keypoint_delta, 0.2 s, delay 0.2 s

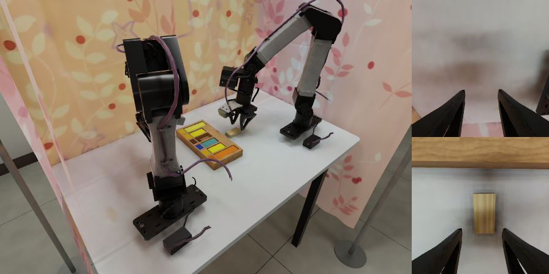R 127 566 861, -14 98 -12, -61 1 79, 50. L -156 489 640, 0 100 -3, 59 -3 -81, 42. Camera 608, 0 59 81, 100 0 0

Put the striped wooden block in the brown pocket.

R499516501499501497492499503 L500500500502500496497500504
